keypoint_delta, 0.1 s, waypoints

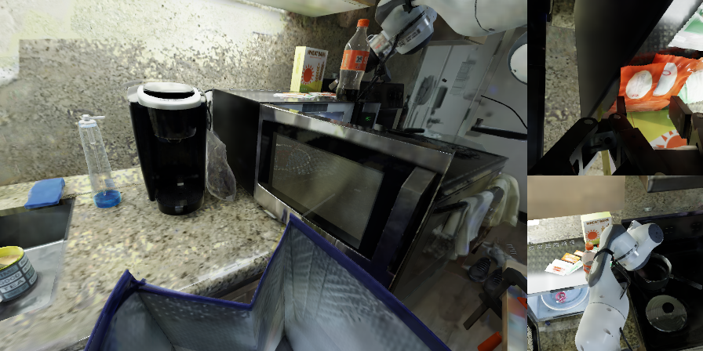R 283 48 942, -61 73 32, -59 -15 -79, 44. Camera 365, 3 43 90, 100 -7 0

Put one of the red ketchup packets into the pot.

R502504500502497509497499502
